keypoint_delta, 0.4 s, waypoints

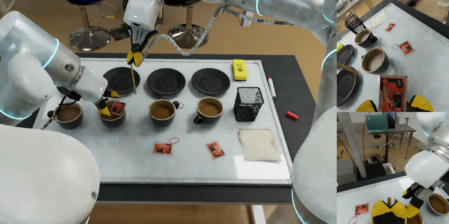R -101 554 633, -26 65 -71, -95 -3 32, 4. L -166 700 606, 59 81 9, -44 41 -80, 44. Camera 831, 1 77 64, 100 -1 0

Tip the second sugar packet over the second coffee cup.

R500500501496500501504501498 L447534509604399542520433550
